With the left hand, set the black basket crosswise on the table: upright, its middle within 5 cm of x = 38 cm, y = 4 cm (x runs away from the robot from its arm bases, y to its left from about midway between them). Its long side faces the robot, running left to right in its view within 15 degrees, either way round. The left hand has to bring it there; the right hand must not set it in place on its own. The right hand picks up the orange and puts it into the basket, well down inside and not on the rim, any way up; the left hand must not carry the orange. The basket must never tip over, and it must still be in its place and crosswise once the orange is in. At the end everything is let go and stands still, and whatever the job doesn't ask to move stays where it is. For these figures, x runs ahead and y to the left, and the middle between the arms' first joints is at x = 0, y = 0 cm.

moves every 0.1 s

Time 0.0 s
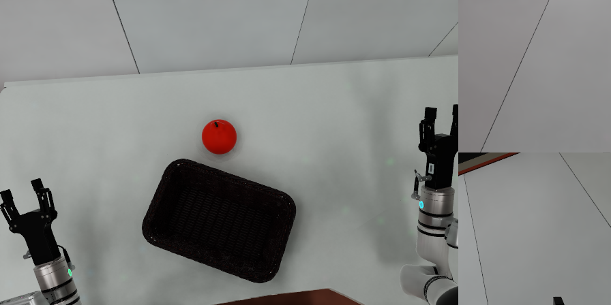C569 R596678337498444583591534525062e590675250 L405696306467463587592466520062e449678225

R493503502497498497500 L503501500498501500500
R486506504494496494500 L506502500496503501500
R479509506490493491500 L515509499492507503500
R489499505494495494500e530478521 L511506500492504501500
R490500506495495493500 L512505499489503500500e508496435
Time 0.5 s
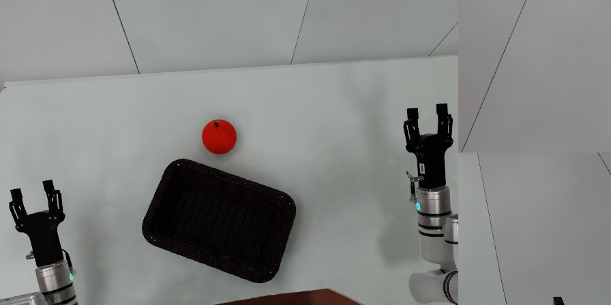C569 R589681339488454588592529527062e601668257 L410698307475468591594470515062e453679220

R477509506491492490500 L518507499485505500500e511492425
R473510508489491488500 L529510497483508497500e511487427
R474509509489492488500 L536514498482510497500e507484440
R474509508489491489500 L524513494483508501500
R474510508489491489500 L517511495484508503500
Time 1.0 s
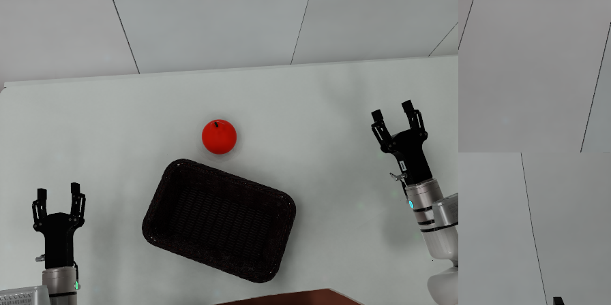C569 R574688342466479592591516537062e609654268 L422702307491495599597476508062e454673191

R474509509489492488500 L521511497485509504500
R473509508489491488500 L520511498485509504500
R473509508489491488500 L520510498485509503500e469479477
R474510509489492488500 L520510498485509504500e462477481
R473509509489492488500 L520511497485509503500
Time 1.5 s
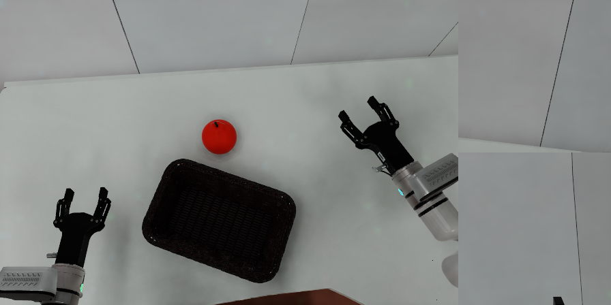C569 R560695346451508587587506549062e608637279 L434706307507521598598482497062e441663181

R473509508489492488500 L521510498485509503500
R473509508489491489500 L521509499485510504500
R473509509490491488500 L521509499485510504500
R473509509490492488500 L520509499486510504500
R472509507489492489500 L521508500486510504500
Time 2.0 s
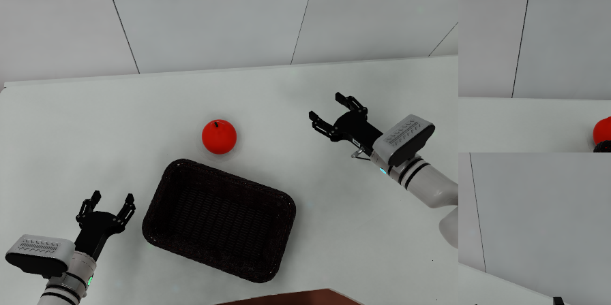C569 R547702350443536574579501561062e599619287 L446712306521547586598483485062e416649188

R472510507489491488500 L521507500486510504500
R472509508489491488500 L521506500486511504500
R473507508490491489500 L518506501487510504500
R482504505495494492500 L510503502493506503500
R486505503496495493500 L509502502494505502500
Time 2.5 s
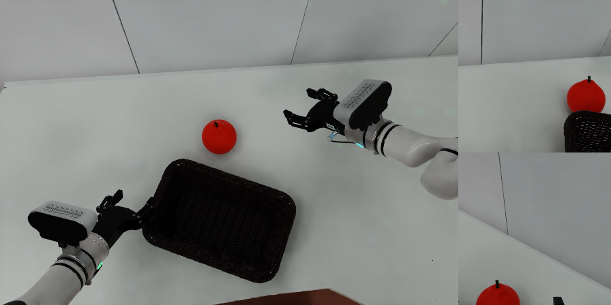C569 R536705353443556559572499570062e588608289 L455714305530563572595484474062e400635211

R487508501494495494500 L511505499492505502500
R486504504496495494500 L511501503494505502500
R488505502496496494500 L508501502495504501500
R491503501498497496500 L504501501497502501500
R493502501499497497500 L503501501497502501500
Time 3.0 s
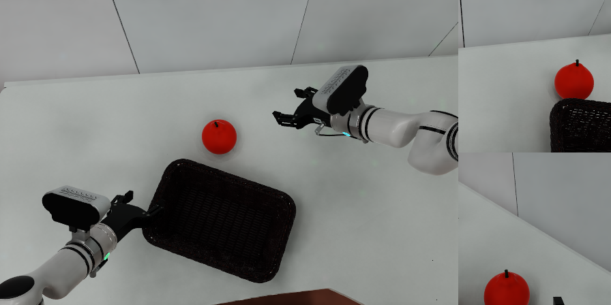C569 R530709354445567550567500574062e581605289 L460717305533571562594483470062e398627225

R494503501497497498500 L504502500497502501500
R493503501498497497500 L504500501497502501500
R494503501499497496500 L504502500497502501500
R493503500498497497500 L504501501497502501500
R495502501499498497500 L502501501
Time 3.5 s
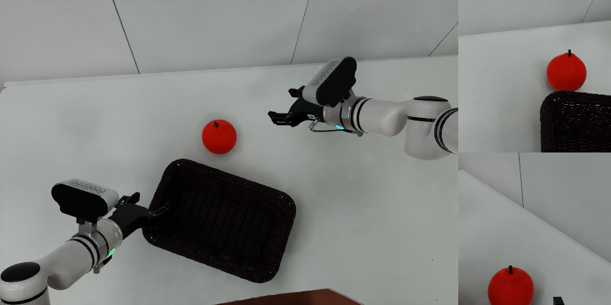C569 R528710355446571545565500576062e577605289 L463717305534575557593482467062e399623232

R496501500
R498500500
hold
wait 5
R491504497500499500495 L501505503
R482508493500500500495 L502509507
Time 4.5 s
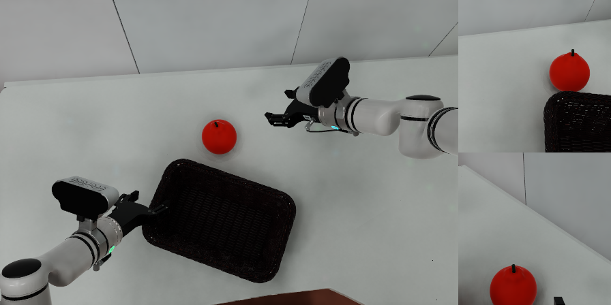C569 R525711354447572545564499577060e574606289 L462719306533575556593483468062e399624234

R472512489499500501489 L504513509500501500500
R470514487499500501491 L505515509
R477511490500500500494 L506511506
R480509491499501501490 L506510505500501499492
R481510491499501500491 L505510505500501499492
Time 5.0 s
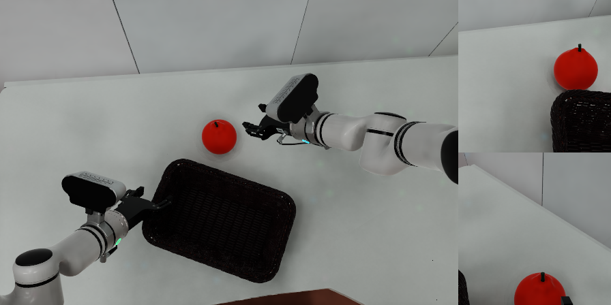C569 R513717350447572545564499577045e568610289 L462725310534576556593483467058e401629237

R480509491499500500495 L505510504500501499494
R483506493 L506507503
R490504496 L504505502
R492503497500500501495 L504505502500501499492
R492503498500500500495 L504505502500501500493
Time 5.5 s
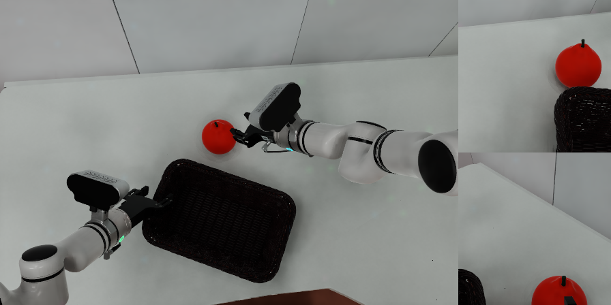C569 R506720347447572544564500577040e563612289 L463729311534576556593483466049e402632239

R492503497 L504505501500500500496
R493502498 L504504501
R494502498 L502505501
R494502498 L502505502
R494502498 L503504501
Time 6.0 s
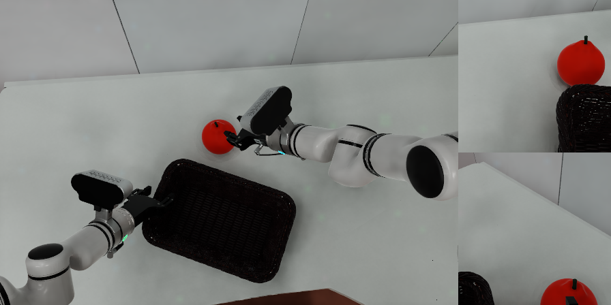C569 R503721346447572544564500577038e561614288 L464731312534576556593483467048e403635239

R496502499 L504502500
R499501500 L503501500
hold
L502500500
L502500499
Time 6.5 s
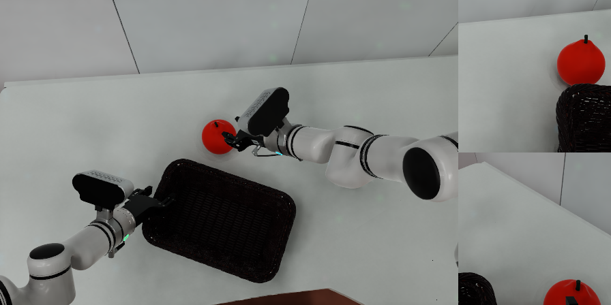C569 R502721346447572544564500577038e560614288 L464732312534576556593483467048e404635239

L502499499
L502499500
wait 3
L500500500500500500460
L500500500500500500460
L500500500500500500466
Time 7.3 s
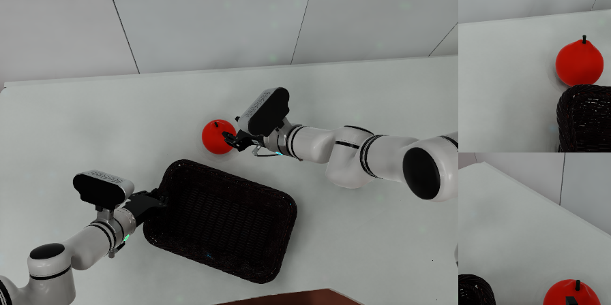C569 R502721346447572544564500577038e560614288 L465732312534576556593483466017e404636239

L500500500500500500484
L500500500500500500484
L500500500500500500484
R496503503 L502494499500494500490
R491507506 L503488498500487500490
R486513509 L505492497500484499490
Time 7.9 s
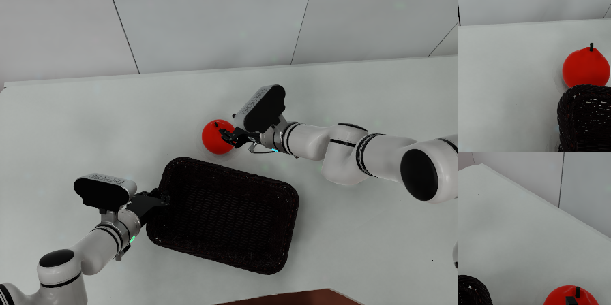C569 R500722349446572545564500577038e560617288 L465729312527576560596483478017e404639237

R485515509 L504498497500486499490
R492512505 L503501497500491500490
R492511502 L504500498500492500490
R491510504 L504499499500490499490
R490509502 L506499499500491499490
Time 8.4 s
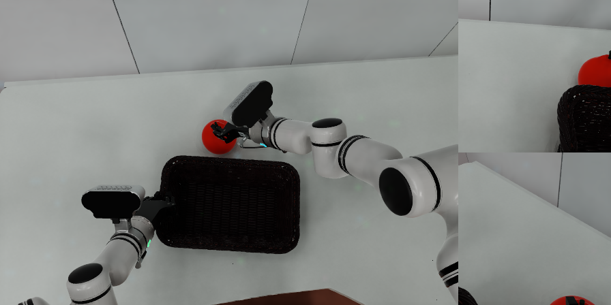C569 R496728353447572545565500576038e557626286 L466729310516576563598483496017e409649234

R491508500 L505499499500494500490
R493507500500499500493 L504501499501495500490
R494506500500499500493 L503503500501495499490
R495506500500499500495 L503505499500496499490
R495506500 L502505500500496500490
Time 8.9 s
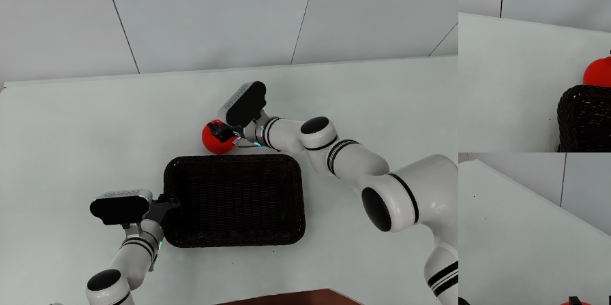C569 R493730355447572545564500577032e553632284 L468730310511576564598483503017e413655233

R495507499 L501504500500496500490
R496505499 L502503500
R497502498
R498501498
hold
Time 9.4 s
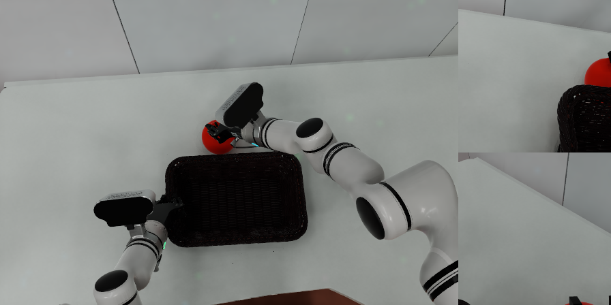C569 R492732355447572545564500577031e552635282 L469731310509576565598482507017e415658233

hold
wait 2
R500500500500500500469 L499500500500499500525
R500500500500500500469 L499500500500499500525
R500500500500500500481 L500500500500500500519
hold
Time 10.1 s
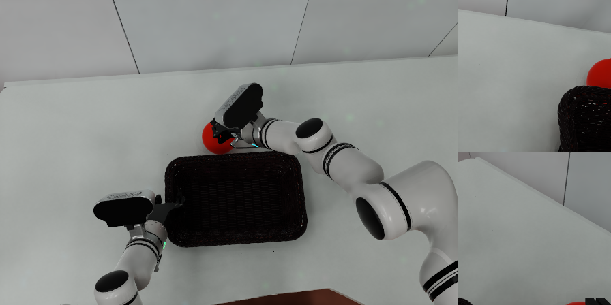C569 R492732355447572544564500577003e552635282 L469731310509575565598482507039e415658233

hold
hold
hold
R500490500 L498488500500500500514
R500481500 L496475499500500500514
R501464503 L487463500501500501517
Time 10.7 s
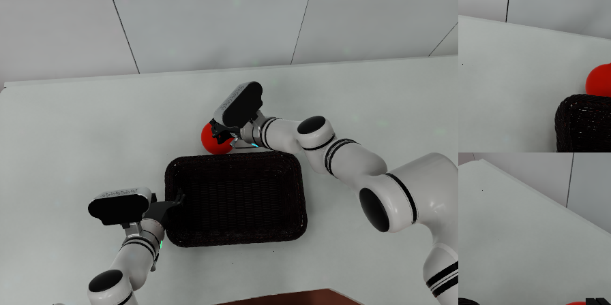C569 R492728353446572543563500578002e552628284 L468725310509576565598482507053e413655233

R502455502 L480459499500500501511
R502455502 L480469500500500501506
R503462502 L486481500
R503471499 L491489498
R503476499 L493490499
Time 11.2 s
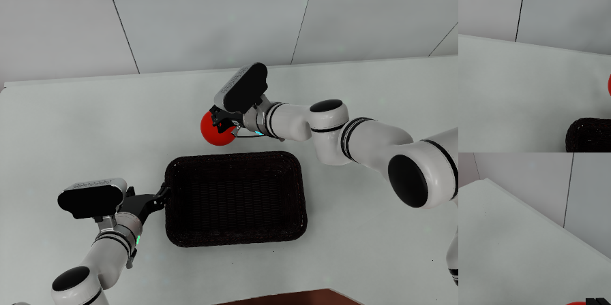C569 R492711352446572544563500577002e554610286 L461713309508575565598483507061e406645233

R502484500 L495494499
R502487501 L498497500
R501489499
R501489499
R501491499
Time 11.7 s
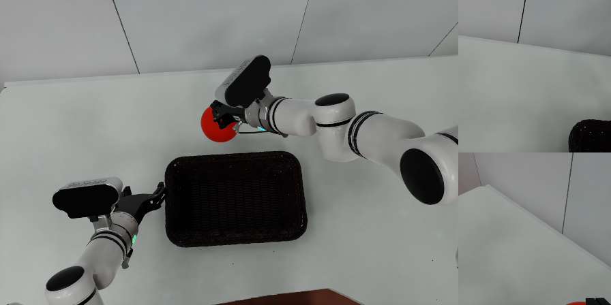C569 R493704351446572544563500577002e555603285 L459712309508576565598483507061e405643233

R501492499
R501493499
R501493499
R501493500
R501495500
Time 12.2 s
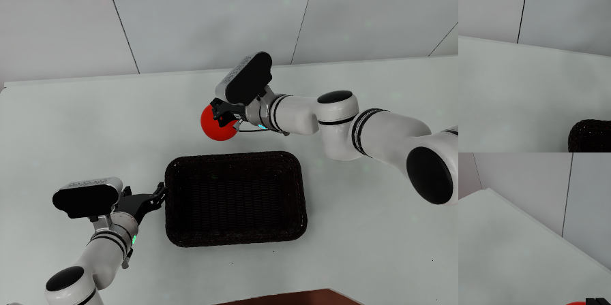C569 R493701351447572544564500577002e556600284 L459711309508576565598483507061e405643233

R501498500
hold
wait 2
R505500488
R510499476500498500498
R516499471497501502498
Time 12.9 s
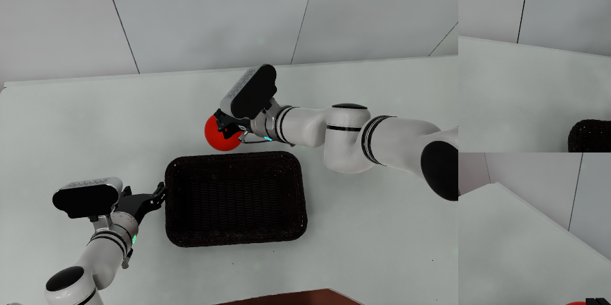C569 R496701344446573543561499579002e557597283 L459711309508576565598483507061e405643233

R515496471499500501498
R508495470500498501498
R510497471500498501498
R511498469500498501498
R512499470500498501498
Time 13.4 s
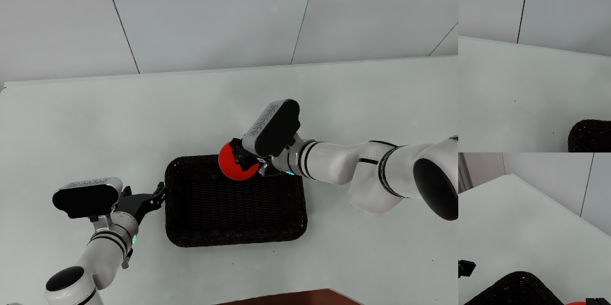C569 R502701329444572541559500581002e552590279 L459711309508576565598483507061e405643233

R510506472500497501498
R511514472
R511517473499498500498
R508525480
R506532488
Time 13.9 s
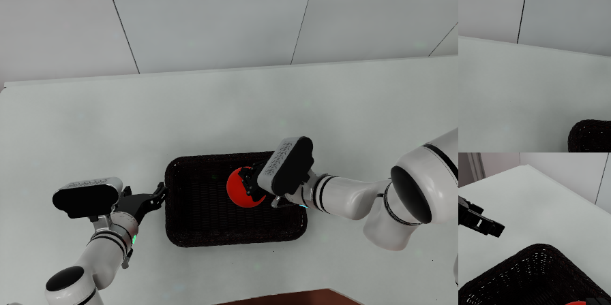C569 R507709316442571539555500583002e549596279 L459711309508576565598483507061e405643233

R505534489
R504534494
R501536498
R502531498
R501525497
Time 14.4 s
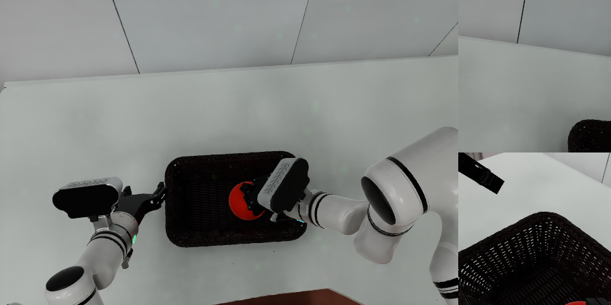C569 R508724313442572538555500583002e547612282 L459711309508576565598483507061e405643233

R501517500
R501513500
R501507500500500499514
R501503499500500499511
R500500500501500500522
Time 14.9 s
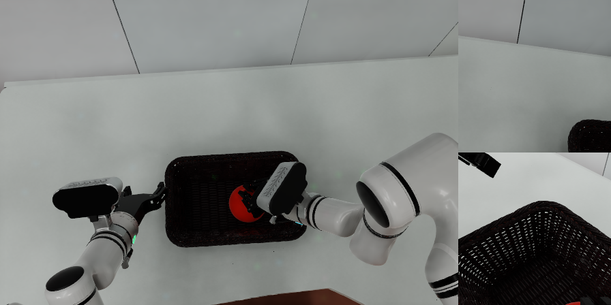C569 R508729314442572538556500583011e547616283 L459711309508576565598483507061e405643233

R500499500500500500516
R505492496500500500529
R510484494500500500521
R515472494500500500528
R518464494501500500518
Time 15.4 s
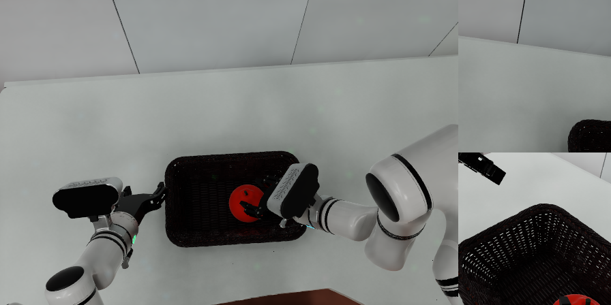C569 R513721310443573538556500583054e549609283 L459711309508576565598483507061e405643233

R520458496501500501511
R521455497
R517460500
R512467500
R506482500
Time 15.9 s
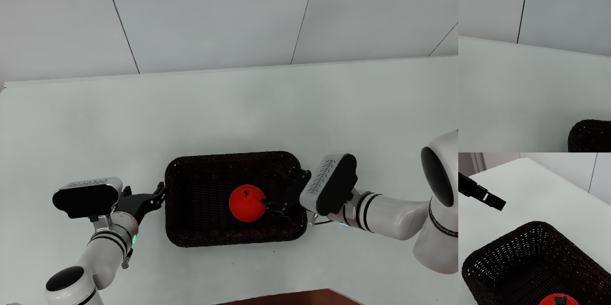C569 R521704308442572538555500583061e556593281 L459711309508576565598483507061e405643233

R501494501
hold
hold
hold
hold
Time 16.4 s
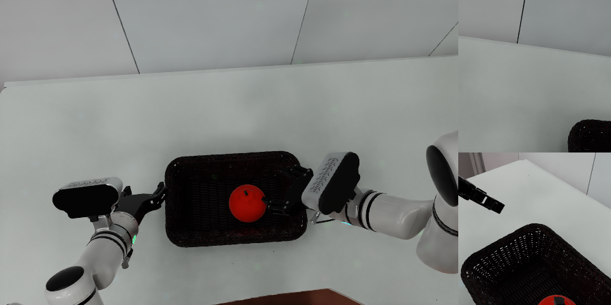C569 R522703308442572539556500583061e556592281 L459711309508576565598483507061e405643233

hold
hold
hold
hold
hold
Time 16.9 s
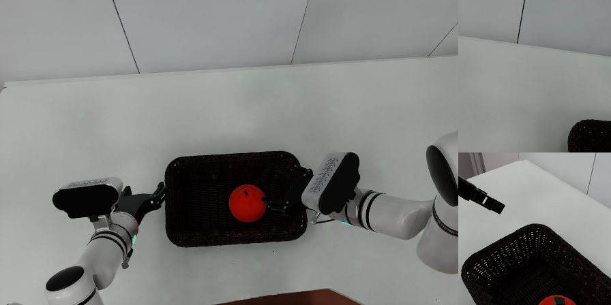C569 R522702308442572539556500583061e556592281 L459711309508576565598483507061e405643233

hold
hold
hold
hold
hold
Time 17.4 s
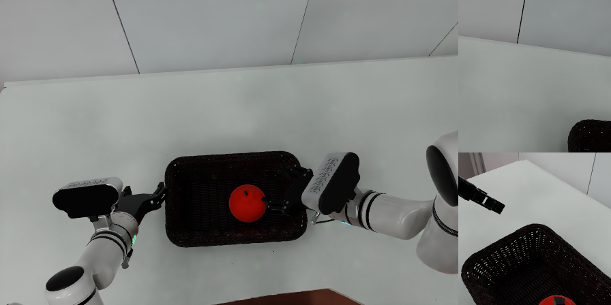C569 R522702308442572539556500583061e556592281 L459711309508576565598483507061e405643233

done
